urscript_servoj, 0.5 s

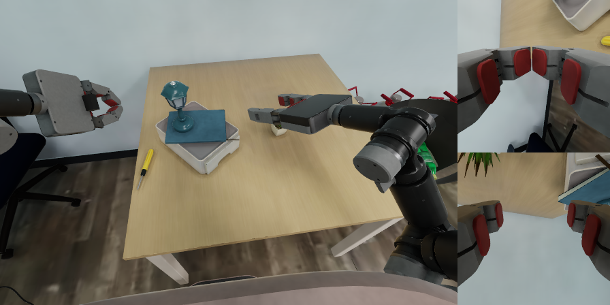R joints -72 92 -133 123 -9 -82 18, 625 -199 196, 78 35 -53, -41 91 -1, 106. L joints -129 -77 127 -102 -16 78 45, 687 295 194, 72 -24 -65, -68 -10 -72, 6. Torso joints 17. Base. Head -7 52. Camera 77 -9 672, 61 -7 -79, -12 -99 0
servoj([-1.2543, 1.6020, -2.3185, 2.1404, -0.1591, -1.4362, 0.3079]) # right
rq_move(1) # right
servoj([-2.2521, -1.3387, 2.2228, -1.7866, -0.2831, 1.3697, 0.7791]) # left
rq_move(240) # left
set_torso([0.017])
set_base([0.000, 0.000, 0.0000])
set_head([-0.1207, 0.8991])

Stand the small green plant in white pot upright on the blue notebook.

servoj([-1.4183, 1.5787, -2.1067, 2.1405, -0.1825, -1.3333, 0.2305]) # right
rq_move(0) # right
set_base([0.000, 0.000, 0.0001])
